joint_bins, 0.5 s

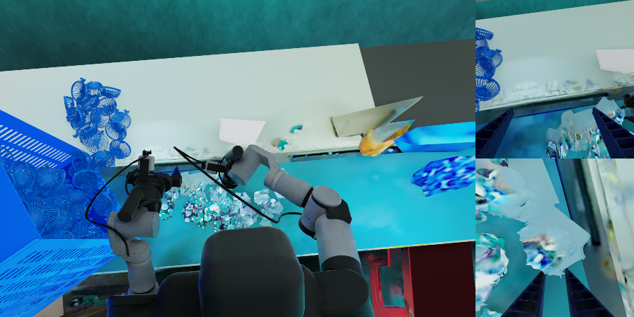R joints -61 -20 56 -64 -56 61 -117, 450 17 25, 18 35 -92, 96 -24 10, 27. L joints -9 10 8 -137 15 84 93, 440 225 226, 80 -12 -59, -16 -99 -2, 103. Camera 78 -14 1220, 35 -2 -94, -9 -100 -1

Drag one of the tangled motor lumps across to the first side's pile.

127 142 125 144 131 109 125 64 128 128 128 128 128 128 128 255
